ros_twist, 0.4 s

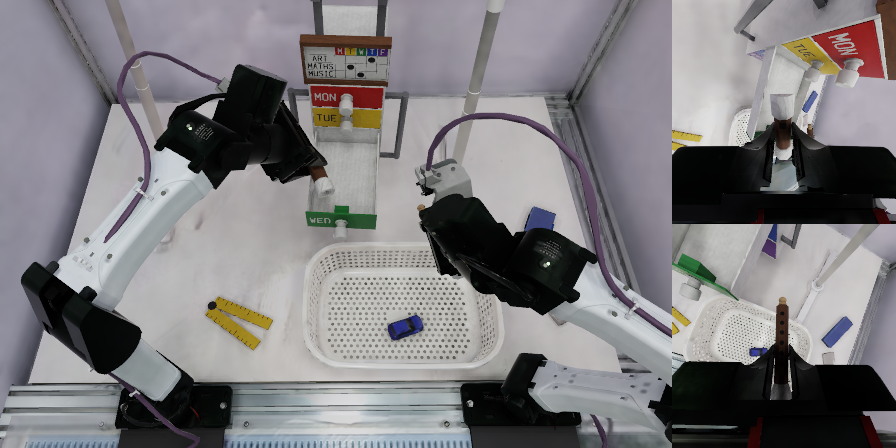R 204 -156 249, 76 17 -63, 34 -93 15, 20. L 327 50 298, 59 -39 -71, 21 -77 60, 23. Camera -175 0 944, 51 2 -86, 0 -100 -2

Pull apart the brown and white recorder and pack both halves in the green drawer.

right_twist: {linear: {x: 0.027, y: -0.009, z: 0.005}, angular: {x: -0.02, y: -0.01, z: -0.03}}
right_gripper: {position: 0.000}
left_twist: {linear: {x: 0.017, y: -0.026, z: -0.018}, angular: {x: -0.04, y: -0.06, z: -0.06}}
left_gripper: {position: 0.000}
